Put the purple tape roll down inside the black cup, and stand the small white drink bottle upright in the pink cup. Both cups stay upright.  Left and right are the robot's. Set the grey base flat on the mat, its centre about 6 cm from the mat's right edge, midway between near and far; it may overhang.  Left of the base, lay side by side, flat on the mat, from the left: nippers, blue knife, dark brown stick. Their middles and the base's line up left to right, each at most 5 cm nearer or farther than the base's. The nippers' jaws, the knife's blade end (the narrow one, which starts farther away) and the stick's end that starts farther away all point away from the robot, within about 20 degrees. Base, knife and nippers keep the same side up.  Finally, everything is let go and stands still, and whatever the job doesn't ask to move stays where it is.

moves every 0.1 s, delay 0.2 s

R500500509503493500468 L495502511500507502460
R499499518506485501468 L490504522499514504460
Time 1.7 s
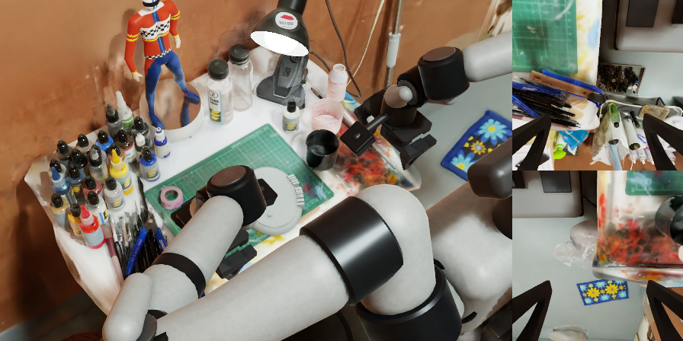C555 R557745434500600500441500581089e633657425 L481745382499600500561501421090e472658307

R503500522508482500482 L488506528499518504460
R504498524508483500500 L490506530499519504472
R503499522507483499500e501484493 L489507530498519505488
R503499523508483499500e499485494 L489508529498520505500
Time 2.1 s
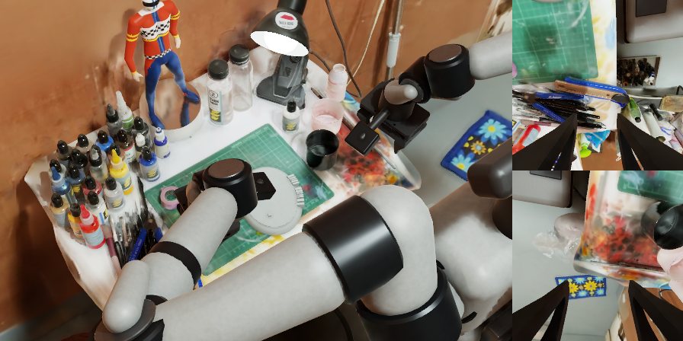C555 R556745442496600509423492563057e634654423 L476746393492600502542505409029e471660313

R499496526510482501500 L489507529498520505500e499503523
R494494525509481502500 L488507529498519505500e499503523
R499499523508483501500 L487505531499519505500
R501499525509483501500 L488506531499519505500
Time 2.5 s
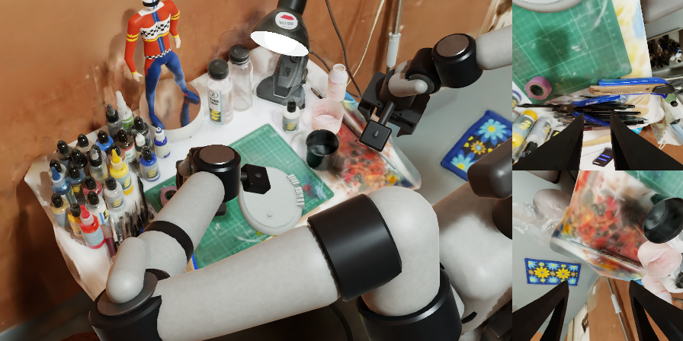C555 R556745450493598518409486540057e635651422 L472749406485599504514507401025e470663322

R500497524508482501500 L486505531499519506500
R500496525508483501500 L487506530498519505500
R499495526509483502500 L488506530498519505500
R498497524509482502500 L488506530499519505500
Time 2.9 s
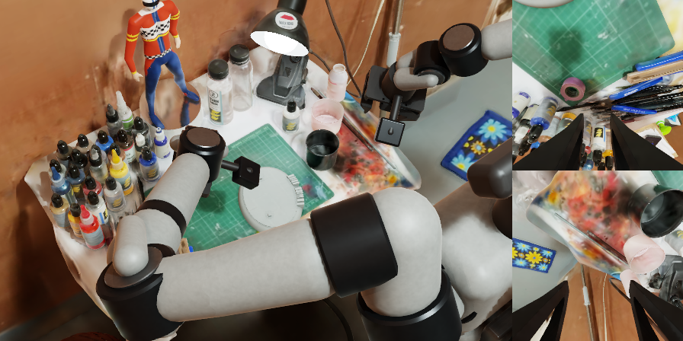C555 R556745460485595527402482511057e636650421 L465751420478597510482506402025e470666332

R499497524508482501500 L492510525499519505500
R499497524508483501500 L493512521500518505500
R498498523508483501500 L496516514500518504500
R496499521508481501500 L497519510500518504500
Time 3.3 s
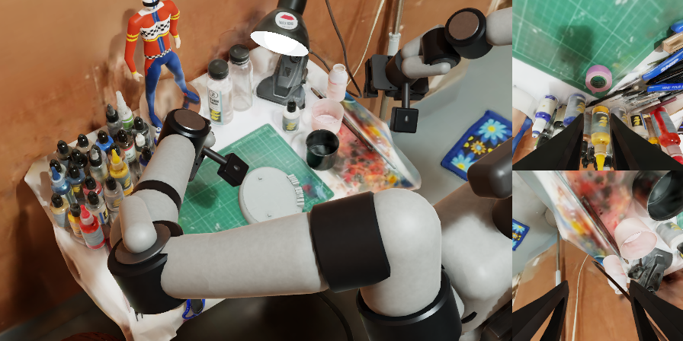C555 R557743469478592533403481487057e635650421 L462754429474595515459503409025e471669338

R496500520507481501500 L499513504499510502500
R497500520507482501500 L501506500499503500500
R497501519507482501500
R496501517507482501500
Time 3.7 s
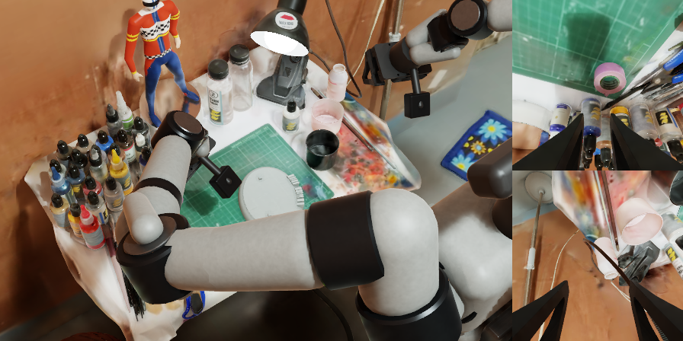C555 R556743479467587536410483460057e634651423 L461758432473594519445501416025e472671342

R495503515507482501500
R494504514506482501500
R493505512506481501500
R493506510507482501500
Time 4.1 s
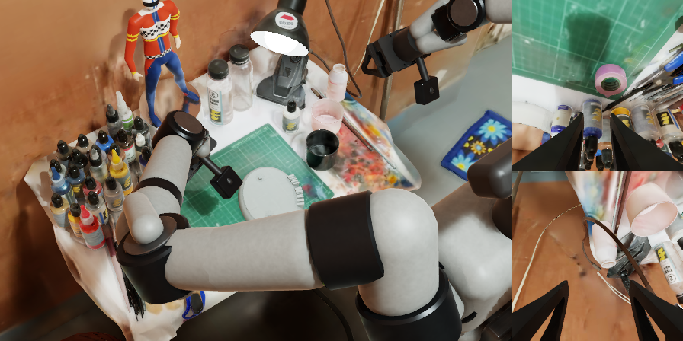C555 R555743486457583536424488437057e632653425 L461759432473594519445501417025e472672342

R494505504504489500500
R493505503503490501500
R492504504504488501500
R494505505505489501500
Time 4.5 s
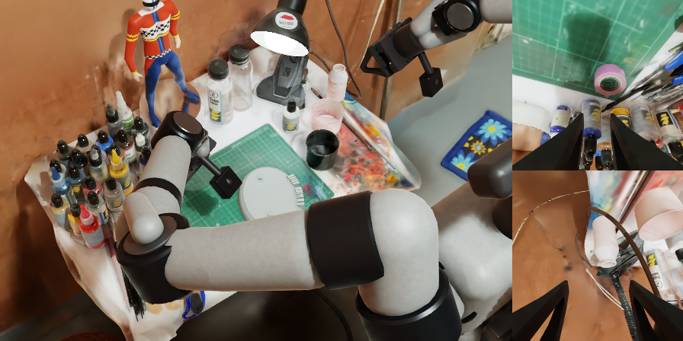C555 R554745489450580533438493422057e629656427 L461759432473594519445501417025e472672342

R495504501502494501500
R494503500501495501500
R494503502503493501500
R494504502503492501500
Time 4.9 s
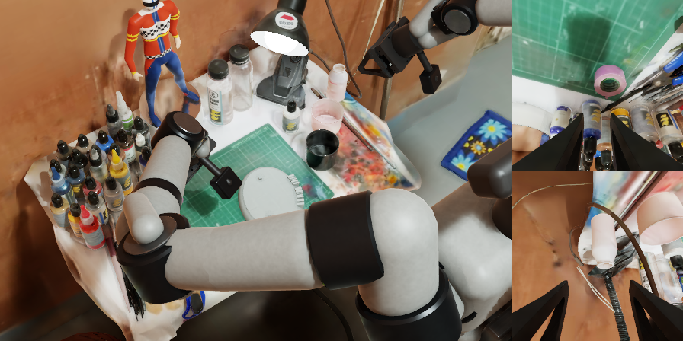C555 R553746491447579531446496416057e628659428 L461759432473595519445501417025e472672342

R494505500502492501500
R493504500503492501500
R494502500502495501500
R496501499
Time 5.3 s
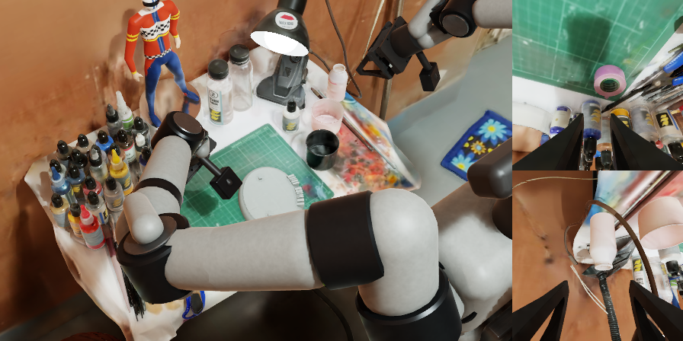C555 R551748492443577528455500410057e627660429 L461759432473595519445501417025e472672342

R498500500
R498499500
R498499500
R498500500
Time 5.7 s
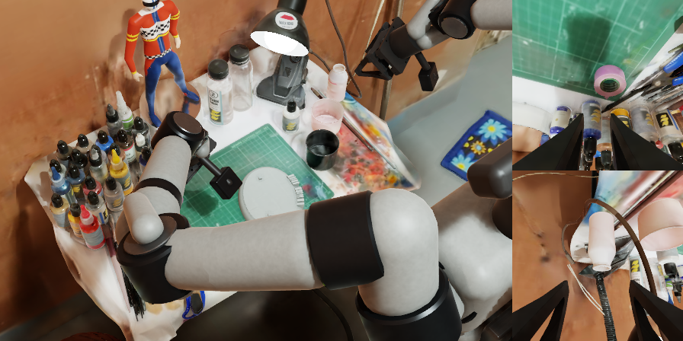C555 R551748492442577528457500410057e626661429 L461759432473595519445501417025e472672342

hold
hold
hold
hold
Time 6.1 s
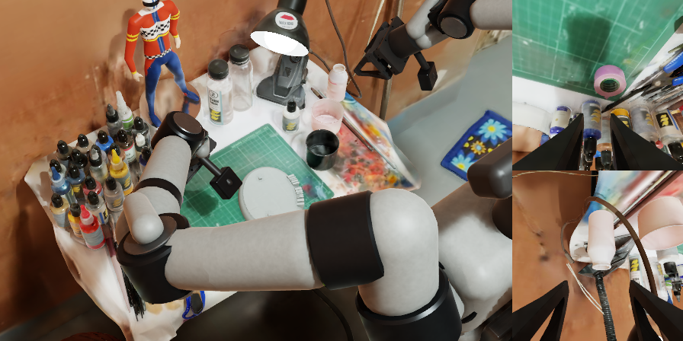C555 R550748492442577528457500410057e625662430 L461759432473595519445501417025e472672342

R493509501
R486517503
R482521502
R484519502
R489513504
R492510504
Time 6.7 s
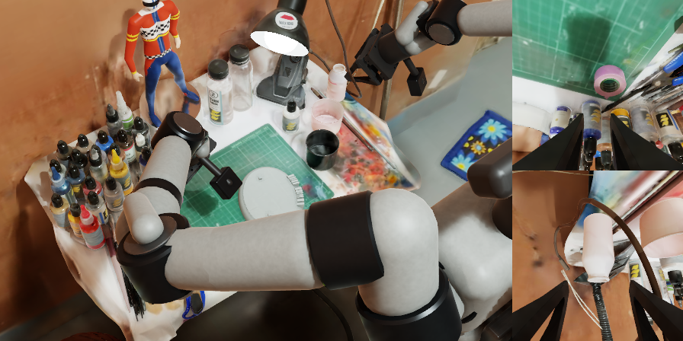C555 R545755493442577527458499409057e621667432 L461759432473595519445501417025e472672342

R493509504
R494508503
R495507502
R496505502
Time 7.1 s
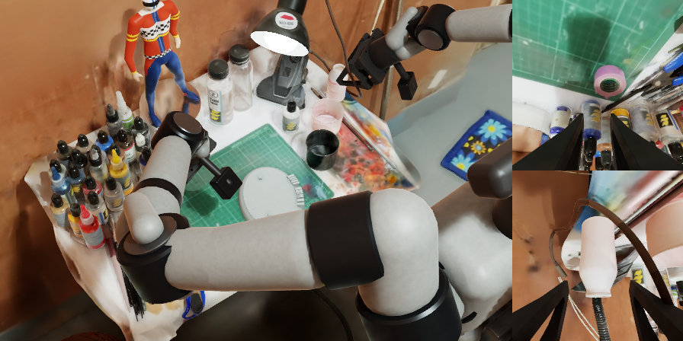C555 R542759494442577527457500410057e618671433 L461759432473595519445501417025e472672342

R497504502
R497503502
R497504502
R497505502
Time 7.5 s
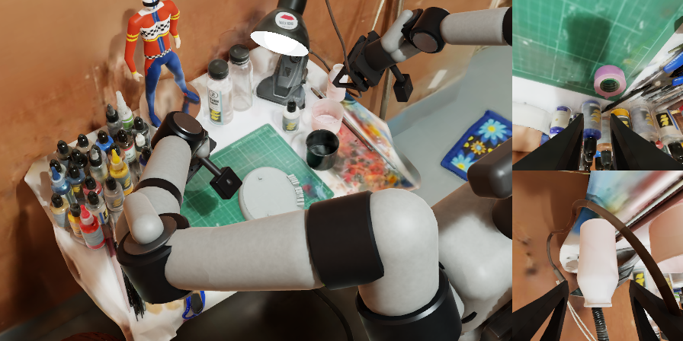C555 R541760495442577527457500410057e616672434 L461759432473595519445501417025e472672342

R497504501
R498501499
hold
R500499500500500500495
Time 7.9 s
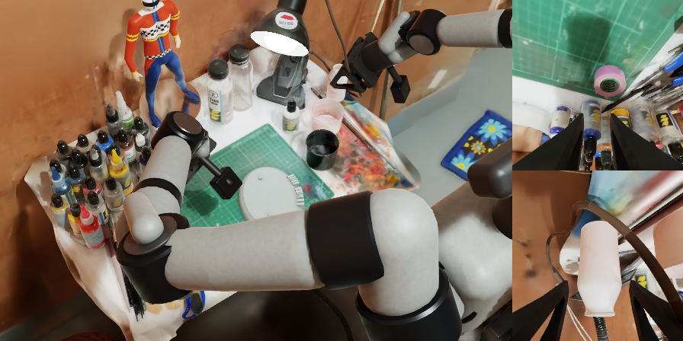C555 R540762496442577528457500410057e615674434 L461759432473595519445501417025e472672342

R501499500500501500495
R500499500500500500492
R500500500500500500492
R500500501500500500492
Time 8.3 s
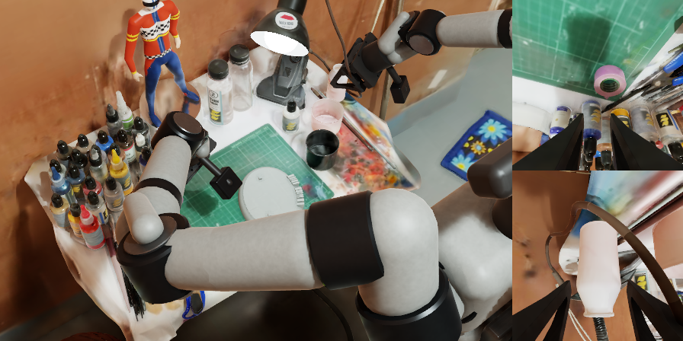C555 R540762496442577528457500410050e615674434 L461759432473595519445501417025e472672342

R500500501500501500492
R500499500500500500492
R501499500500500500492
R501500500500500499492
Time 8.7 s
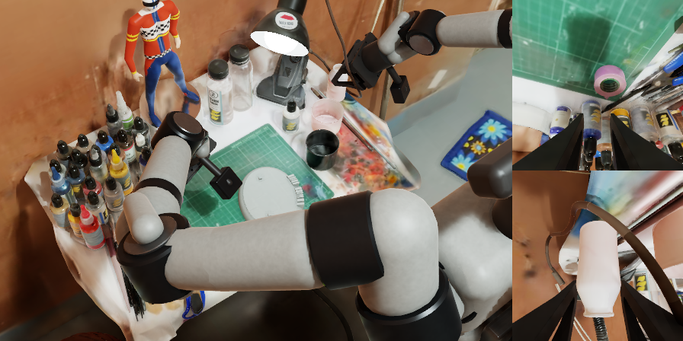C555 R540761496442577528457500410038e615674434 L461759432473595519445501417025e472672342

R500501500500500499495
R500501499500500500495
R501501499500500500506
hold
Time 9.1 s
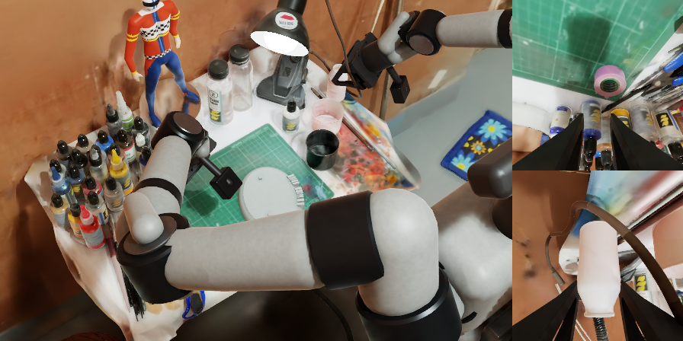C555 R540761496442577528457500410037e615674434 L461759432473595519445501417025e472672342

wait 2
R499491500
R500481500
R501469502
R503462505
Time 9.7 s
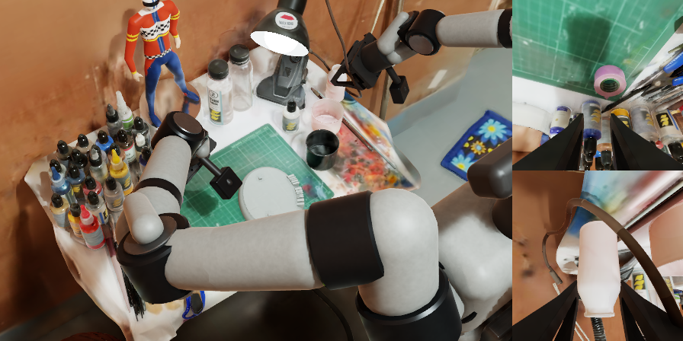C555 R539759494441577526458499409037e616671434 L461759432473595519445501417025e472672342

R502464499
R500469492
R497484481
R495495476
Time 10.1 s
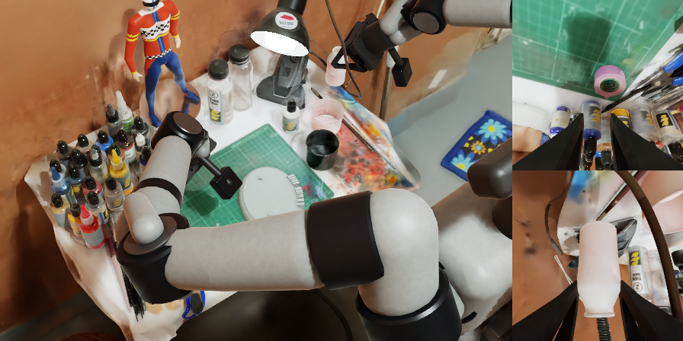C555 R538745492441576527458500409037e619663432 L461759432473595519445501417025e472672342

R498501482
R499501486
R499500487
R497500484
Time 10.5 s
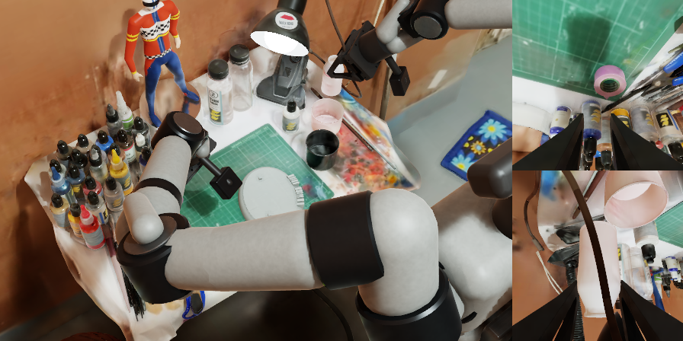C555 R536745485442577527457500410037e622660431 L461759432473595519445501417025e472672342

R496499488
R498498493
R499498494
R500499494
